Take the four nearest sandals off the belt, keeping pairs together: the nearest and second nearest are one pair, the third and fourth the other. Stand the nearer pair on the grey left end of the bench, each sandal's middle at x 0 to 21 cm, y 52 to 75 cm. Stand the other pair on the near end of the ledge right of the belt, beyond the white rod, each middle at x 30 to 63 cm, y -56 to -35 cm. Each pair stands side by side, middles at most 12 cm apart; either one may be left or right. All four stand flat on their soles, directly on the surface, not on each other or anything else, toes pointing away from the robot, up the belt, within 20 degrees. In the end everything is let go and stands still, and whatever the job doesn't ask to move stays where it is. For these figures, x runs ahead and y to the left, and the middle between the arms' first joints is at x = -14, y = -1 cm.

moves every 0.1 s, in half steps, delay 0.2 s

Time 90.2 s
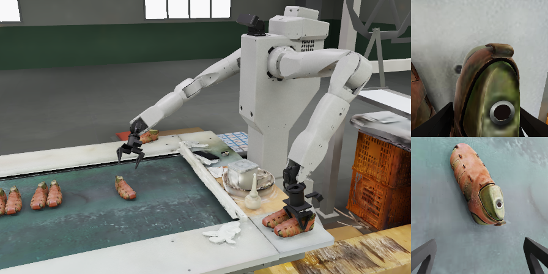C520 R404703697488569429413458474089e480634812 L598710574517599497537491408056e644567603

L488494493
L494498498
hold
hold
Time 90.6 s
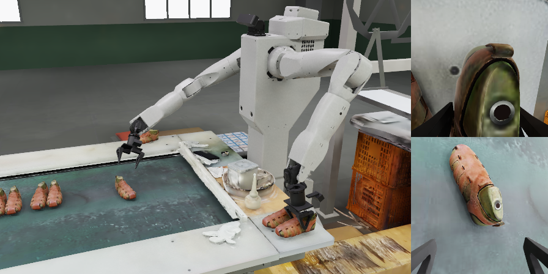C520 R404703696488569429413458474089e480634812 L597709573516599497537491408056e644566603

hold
hold
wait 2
R499516480 L500510500500500500504
R497534463 L500520500
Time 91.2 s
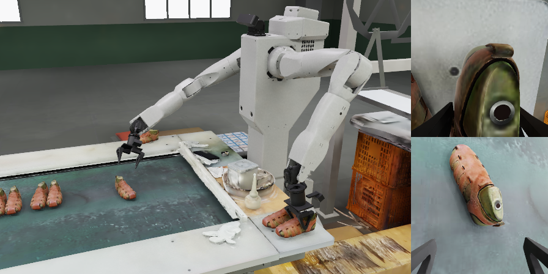C520 R404703696488569429413458473089e480635810 L597709573517599497537491408056e644566603

R500546440 L499518502500500500521
R507550428 L499510502500500500521
R508534441 L500506506502500501515
R502532449 L500478506
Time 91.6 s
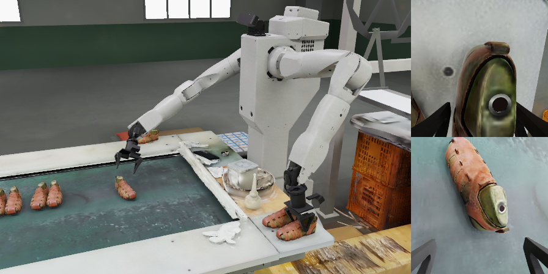C520 R402711689489570429413458473089e481636800 L597711572517598496537490408074e644567603

R495534457 L499454508
R490530475 L499456504e485448501
R499518474500500500492 L500460496e480450501
R501512475497498501492 L507470505
